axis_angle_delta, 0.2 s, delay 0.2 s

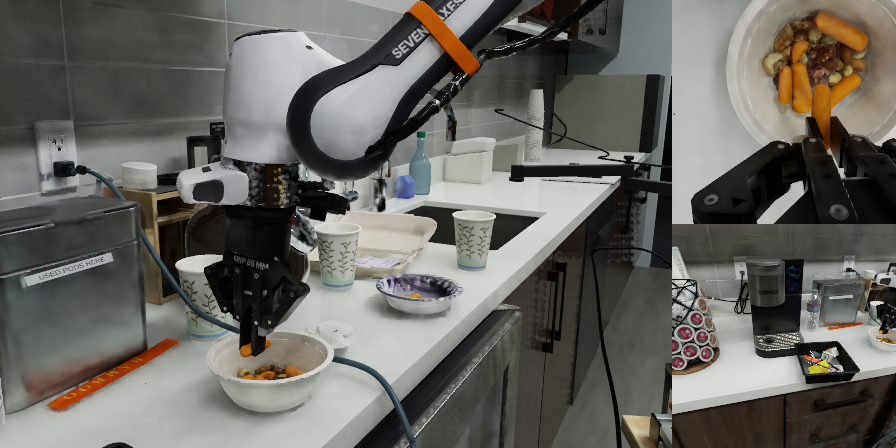R 595 -26 84, 9 -4 -99, -94 32 -10, 13. Camera 380 620 372, 17 -96 -21, -98 -18 0

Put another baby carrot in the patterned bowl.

position: -1.0 -0.1 2.2; rotation: 0.39 0.72 0.57 1.8; gripper: 0.0
